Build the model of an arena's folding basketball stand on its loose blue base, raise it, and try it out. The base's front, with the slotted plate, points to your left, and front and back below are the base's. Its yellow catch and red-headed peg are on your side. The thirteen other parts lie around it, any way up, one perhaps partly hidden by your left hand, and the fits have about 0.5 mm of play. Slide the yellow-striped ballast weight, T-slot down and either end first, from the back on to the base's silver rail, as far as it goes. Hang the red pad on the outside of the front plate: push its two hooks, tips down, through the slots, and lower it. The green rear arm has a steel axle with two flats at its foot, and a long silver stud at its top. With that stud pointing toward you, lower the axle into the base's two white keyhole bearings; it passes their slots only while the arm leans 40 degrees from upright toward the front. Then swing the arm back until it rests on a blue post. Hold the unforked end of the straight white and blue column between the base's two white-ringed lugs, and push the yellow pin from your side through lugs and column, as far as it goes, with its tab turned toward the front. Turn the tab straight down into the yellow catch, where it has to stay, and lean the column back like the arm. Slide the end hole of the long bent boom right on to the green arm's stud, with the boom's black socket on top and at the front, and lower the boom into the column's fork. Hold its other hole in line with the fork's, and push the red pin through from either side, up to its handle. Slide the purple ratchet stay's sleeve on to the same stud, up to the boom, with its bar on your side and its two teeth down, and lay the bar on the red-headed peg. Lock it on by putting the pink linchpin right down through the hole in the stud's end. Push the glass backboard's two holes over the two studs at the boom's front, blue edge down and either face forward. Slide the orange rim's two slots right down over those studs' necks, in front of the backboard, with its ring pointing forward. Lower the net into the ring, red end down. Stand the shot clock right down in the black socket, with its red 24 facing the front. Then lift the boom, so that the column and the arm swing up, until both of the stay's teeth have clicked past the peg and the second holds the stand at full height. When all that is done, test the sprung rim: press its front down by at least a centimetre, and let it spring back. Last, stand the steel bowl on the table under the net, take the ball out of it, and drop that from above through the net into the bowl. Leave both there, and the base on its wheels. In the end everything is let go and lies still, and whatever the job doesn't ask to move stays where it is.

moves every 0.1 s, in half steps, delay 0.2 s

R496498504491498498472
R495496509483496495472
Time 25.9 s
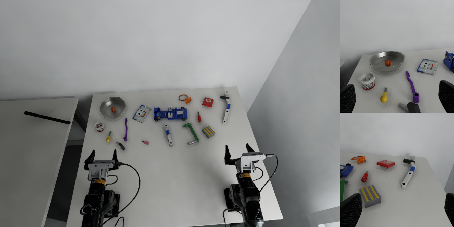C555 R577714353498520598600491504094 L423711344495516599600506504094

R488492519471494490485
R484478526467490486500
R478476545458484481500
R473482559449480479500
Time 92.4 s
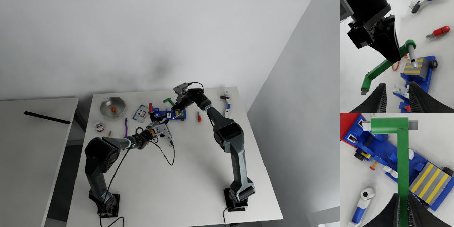C555 R508728416464590525577514562011 L493722398556529577534577447028

R500488500 L523494486537518525500
R500496500 L522496490531514520500
R500500500 L521496495526512516500
L522498506517508508500
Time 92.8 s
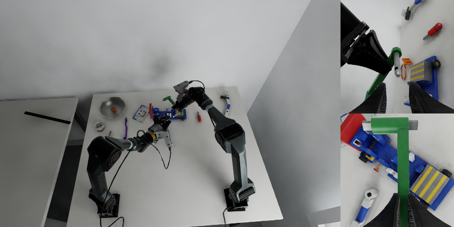C555 R507724416462589526577514562011 L496722395562523575513591461028

L525500517513506504500
L522498517508504500500
L516492512506502497500
L510490507504502496500
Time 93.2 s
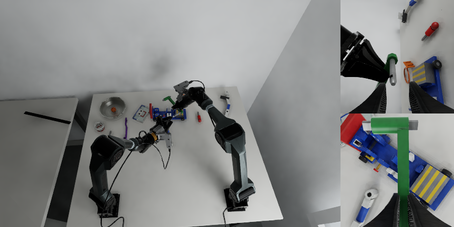C555 R507724416462589526577514562011 L499723396563522574504595468028

L509490505504500496500
L506490505504500496500
L506490505504500496500
L503490506
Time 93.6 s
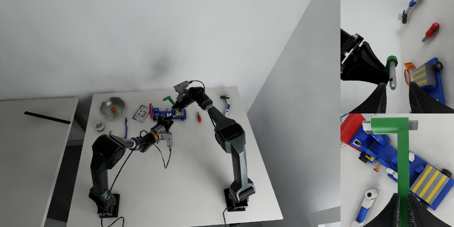C555 R507724416462589526577514562011 L500723396564522574504595469028

L502492504
L500496503
hold
hold
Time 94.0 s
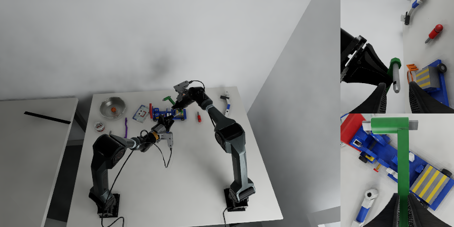C555 R507724416462589526577514562012 L501722397564519574506595470028

hold
hold
L508502512
L515504522500502500500
L523506529
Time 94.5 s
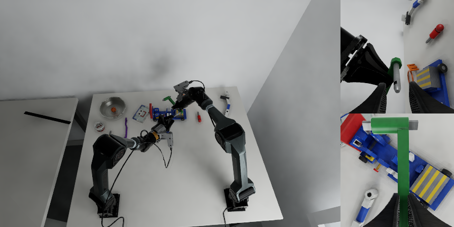C555 R507724416462589526577514562012 L501722397564519574506595470028

L523510529
L521512524
L519512520
L516508515
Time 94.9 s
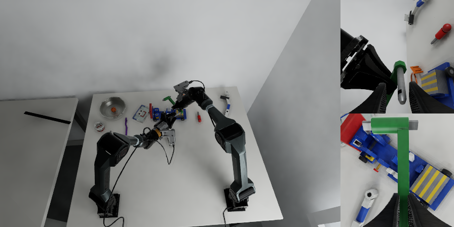C555 R507724416462589526577514562012 L504722402564517575507596472028

L515506511
L510504504
L507502498
L504500496
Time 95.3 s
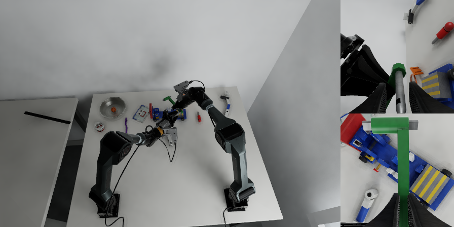C555 R507724416462589526577514562012 L506724405564518575507596471028

L503500497
L503500497
L503500497
hold
L501496499
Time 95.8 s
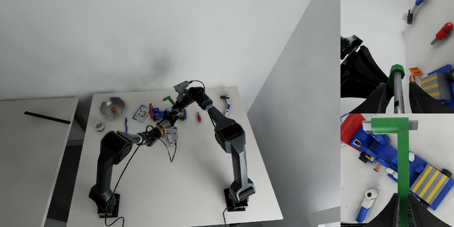C555 R507724416462589526577514562012 L507724405564519574506595470028

L501496499
L500494500
L500494500
L500494500
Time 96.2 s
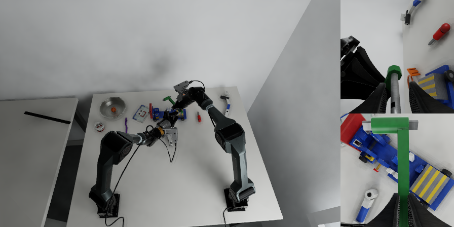C555 R507724416462589526577514562012 L507725405565520574505595470028

L500494500
L500494500
L500496500
hold
L500498500501500499473
L500498500500500500473
L500498500500500500486
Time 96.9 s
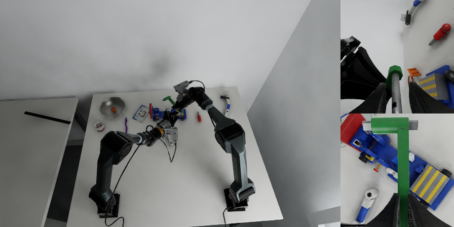C555 R507724416462589526577514562012 L507724405565520574505595470015

L500500500500500500493
L500500500500500500493
L500500500500500500493
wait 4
R499500501500500500514
R499500501500500500514
R499500501500500500511
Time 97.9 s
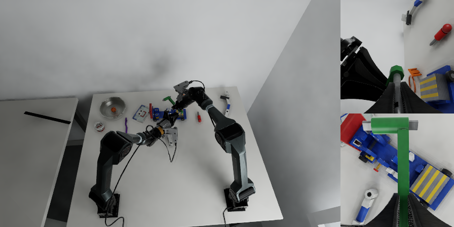C555 R507724416462589526577514562013 L507724405565519574506595470009

hold
R501504499
R501504499
R501504499
R501504499
R501504499
R501504499
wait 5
R508484494
R516464488
R520436472504498498500
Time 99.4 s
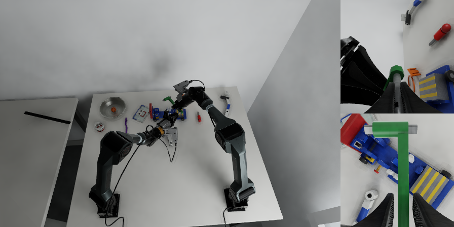C555 R507724416462589526577514562024 L507724405565520574506595470009

R524408462511496499500
R518390435523492499500 L492490500497498492493
R513386414528488499500 L483482501495496485493
R509396403532486497500 L470468503490494469493
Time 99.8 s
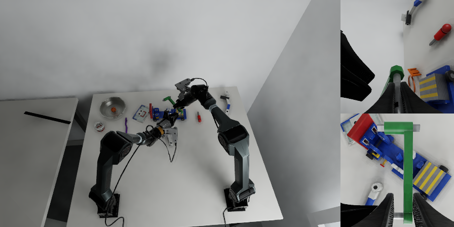C555 R510712410462588529576512564024 L507724405565519574506595470009

R504404404535484497500 L459458504487494461493
R507424418532486497500 L449452505480492450493
R509442433530486497500 L444448506476490443493
R510460450525490499500 L448454510471488439493
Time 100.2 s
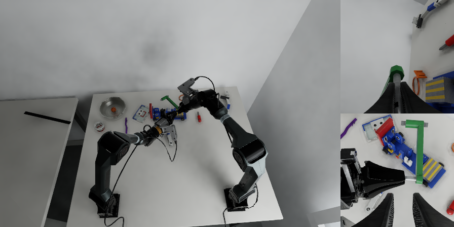C555 R512694393460583539570501571024 L503717405565511575525590465009

R508472461523492499500 L453464514467484438493
R506482473520494499500 L458476519464484438493
R505486480518494498500 L457484523461482438493
R500494494513496498500 L457488526461480438493
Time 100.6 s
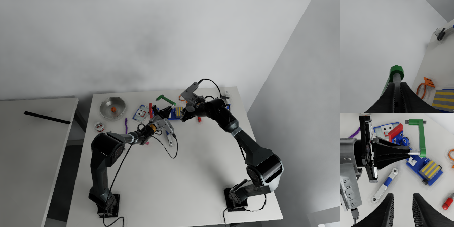C555 R515687382457578545567494574024 L497710407561502579555571456009

R495502509508498497500 L462488527461480438493
R492508517506498497500 L465490527461480438493
R493510520 L467492527463480440493
R493510520 L470494527464480438493
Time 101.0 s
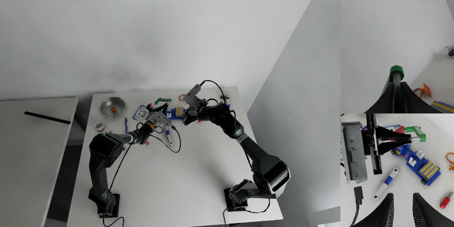C555 R516685379457577547566491575024 L493707409554500584576543452009

R491510519 L473498527464480438493
R492510517 L477498522466482437493
R494510516 L481498521466484437493
R496508510 L482500516467486435493
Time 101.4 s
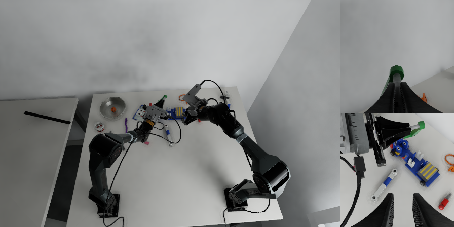C555 R516685380457576548565490575024 L488705414542500591590506458009

R499504504 L484498515470486435493
L485500514470486435493
L487502515471486434493
L487506515473486435493
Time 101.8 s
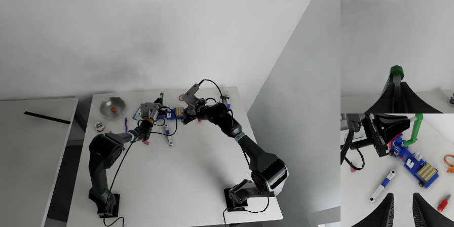C555 R515687382457576548565489575024 L485704417532502595589463471009

L488508513473486435493
L487518515473486440493
L488528513472486445493
L486536512475488453493
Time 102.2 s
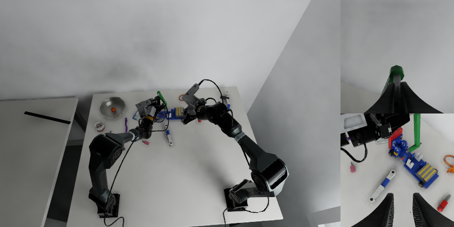C555 R515687382457576548565489575024 L482703419523504597574435485009

L489544512475488462493
L492550512479492470493
L493552510480492477493
L499544507485498487493
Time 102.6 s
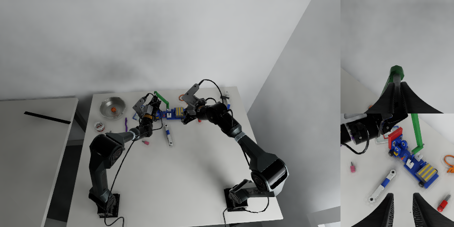C555 R515687382457576548565489575024 L479705421515509598555417500009

L503532506490500493493
L507524504493504496493
L509520502494504500493
L506520503494504500493
